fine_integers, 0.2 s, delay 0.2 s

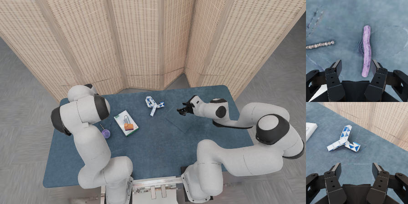R 438 -202 174, 53 51 -67, 69 -72 0, 60. L 487 415 57, -3 1 -100, 90 43 -2, 58. Camera -147 21 1190, 53 -2 -85, -6 -100 -1
43834,-20215,17363,-24376,-9775,-10743,6009,48666,41458,5675,-16536,-26295,112,5806

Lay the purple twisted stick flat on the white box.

43835,-20215,17363,-24376,-9775,-10743,5983,49854,43739,7065,-16549,-26633,59,5828
